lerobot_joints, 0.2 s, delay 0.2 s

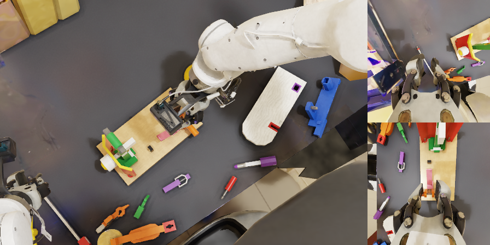R joints 26 -73 -67 -81 -15 -34 -15, 431 -78 86, -7 59 -80, 99 11 0, 30. L joints -6 -25 13 -112 -2 25 -43, 468 246 177, 47 -17 -87, -35 -94 0, 15. Camera 208 46 1001, 22 -15 -96, -56 -83 0
{"right_j1.pos": 26.1, "right_j2.pos": -73.4, "right_j3.pos": -67.2, "right_j4.pos": -80.9, "right_j5.pos": -15.0, "right_j6.pos": -34.1, "right_j7.pos": -14.8, "right_grip.pos": 25, "left_j1.pos": -6.5, "left_j2.pos": -24.7, "left_j3.pos": 13.3, "left_j4.pos": -111.5, "left_j5.pos": -1.8, "left_j6.pos": 24.9, "left_j7.pos": -43.4, "left_grip.pos": 13}

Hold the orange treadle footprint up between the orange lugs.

{"right_j1.pos": 35.2, "right_j2.pos": -74.0, "right_j3.pos": -68.3, "right_j4.pos": -96.2, "right_j5.pos": -6.0, "right_j6.pos": -25.3, "right_j7.pos": -3.4, "right_grip.pos": 36, "left_j1.pos": -6.5, "left_j2.pos": -24.7, "left_j3.pos": 13.3, "left_j4.pos": -111.5, "left_j5.pos": -1.8, "left_j6.pos": 24.9, "left_j7.pos": -43.4, "left_grip.pos": 13}
